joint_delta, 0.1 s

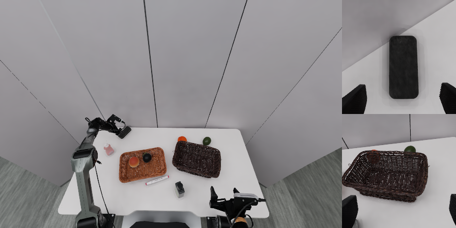R joints -7 -2 -28 7 59 -1, 116 -289 281, 89 3 -46, -2 -100 -10, 100. L joints 12 141 -118 -26 54 57, 572 350 93, 42 -26 -87, -54 -84 0, 82. Camera -64 -50 1000, 66 0 -75, 1 -100 1

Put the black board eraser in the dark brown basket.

L494517491499490496501
